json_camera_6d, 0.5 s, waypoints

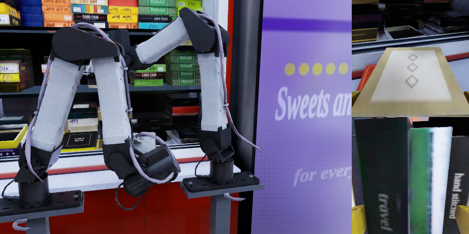R -249 -179 1078, -42 -7 90, -3 -100 -9, 83. L -78 131 840, 5 -10 99, 100 0 -5, 94. Camera 354, 0 -98 -20
{"right": {"position": [-0.249, -0.179, 1.078], "rotation": [-0.907, 0.065, -0.416, -0.030, -0.996, -0.089], "gripper": 0.083}, "left": {"position": [-0.078, 0.131, 0.840], "rotation": [-0.003, -0.995, -0.096, 0.999, 0.002, -0.051], "gripper": 0.094}}

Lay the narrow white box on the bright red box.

{"right": {"position": [-0.242, -0.159, 1.077], "rotation": [-0.907, 0.115, -0.404, -0.105, -0.993, -0.046], "gripper": 0.084}, "left": {"position": [-0.085, 0.131, 0.842], "rotation": [0.023, -0.995, -0.100, 0.999, 0.027, -0.031], "gripper": 0.094}}
